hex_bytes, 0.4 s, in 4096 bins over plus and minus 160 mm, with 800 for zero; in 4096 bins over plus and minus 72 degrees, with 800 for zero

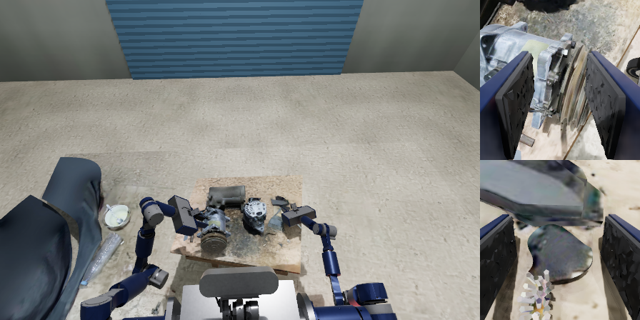R 266 1212 764, -26 61 75, 94 0 33, 50. L -163 992 552, 53 82 22, 39 0 -92, 30. Camera 1230, 0 73 68, 100 0 0

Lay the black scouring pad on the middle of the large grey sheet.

8298137FC7F980C7FCFFF800800800800800800A5A
